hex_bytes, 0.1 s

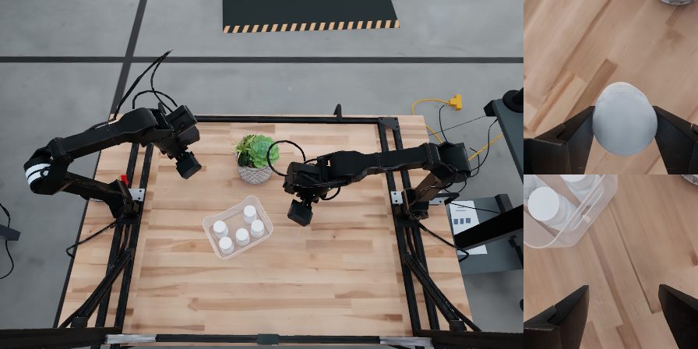R 112 908 330, -36 93 -2, 36 16 92, 47. L -226 890 470, 21 97 15, 57 0 -82, 37. Camera 1046, 1 91 42, 100 -1 0

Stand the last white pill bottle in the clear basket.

8008008008008008006BE8098288007F67FE824AC5
